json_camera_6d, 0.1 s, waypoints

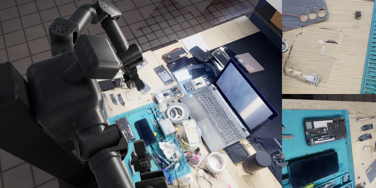R -13 293 1094, -16 -18 97, 97 -21 12, 33. L -58 -52 1400, 1 50 87, -87 44 -24, 22. Camera 1231, 0 -50 -87
{"right": {"position": [-0.013, 0.293, 1.094], "rotation": [-0.180, -0.961, -0.210, 0.970, -0.209, 0.124], "gripper": 0.033}, "left": {"position": [-0.058, -0.052, 1.400], "rotation": [0.500, 0.750, -0.433, -0.866, 0.436, -0.244], "gripper": 0.022}}

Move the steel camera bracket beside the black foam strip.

{"right": {"position": [-0.013, 0.293, 1.095], "rotation": [-0.181, -0.961, -0.207, 0.970, -0.209, 0.124], "gripper": 0.034}, "left": {"position": [-0.099, -0.028, 1.397], "rotation": [0.485, 0.757, -0.438, -0.874, 0.419, -0.245], "gripper": 0.009}}
